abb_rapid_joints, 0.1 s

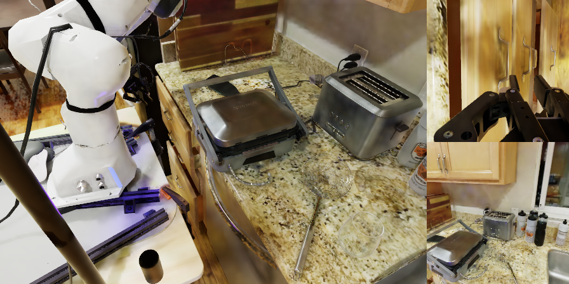R joints 37 67 44 -105 -89 105 49, 207 495 -42, 51 -27 -82, -85 1 -53, 22. Camera 38 -569 664, 31 67 -68, 91 -42 0
MoveAbsJ [37.3,67.4,44.5,-104.5,-89.3,104.9,49.0], vmax, fine, tool0;
g_MoveTo 21.8;

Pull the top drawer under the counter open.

MoveAbsJ [36.7,68.4,43.6,-103.9,-90.2,105.9,48.6], vmax, fine, tool0;
g_MoveTo 22.3;
